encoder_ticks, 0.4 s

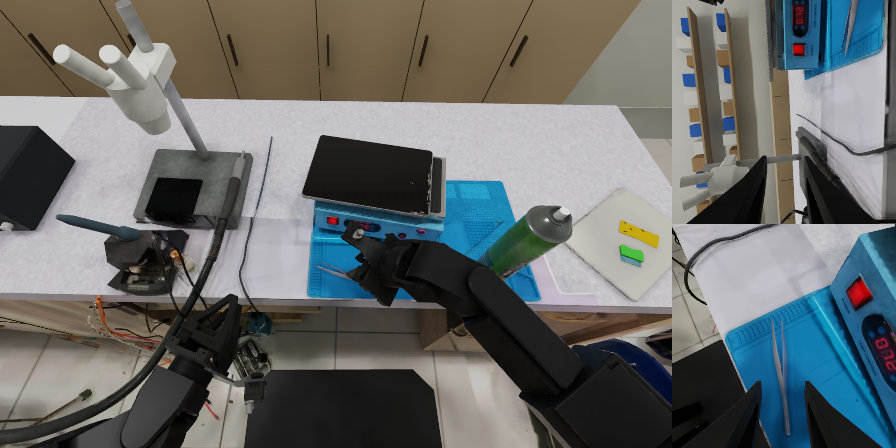R joints -4 19 35 -104 -18 23 55, 426 -15 72, 34 55 -77, 87 -49 3, 33. L joints -13 -53 -59 111 -69 24 -41, 340 182 128, 92 -34 -17, -16 6 -98, 29. Torso joints 20. Base. Camera 218 24 587, 50 0 -86, 0 -100 0
2004,2261,2449,869,1841,2308,2679,33,1895,1444,1372,3311,1262,2323,1582,29,20,0,0,2048

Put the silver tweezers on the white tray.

1948,2215,2490,975,1850,2337,2663,33,1895,1444,1372,3311,1262,2323,1582,29,20,0,0,2048
